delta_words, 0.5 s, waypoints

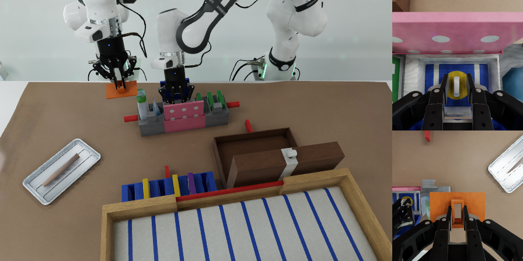R -245 620 659, 4 97 -25, -98 0 -18, 20. L -66 786 703, 8 89 -46, -98 0 -18, 28. Camera 860, 0 80 60, 100 0 0

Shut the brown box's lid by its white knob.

R left 1 tipaway 0 close 20 L right 20 up 80 tipaway 0 open 11
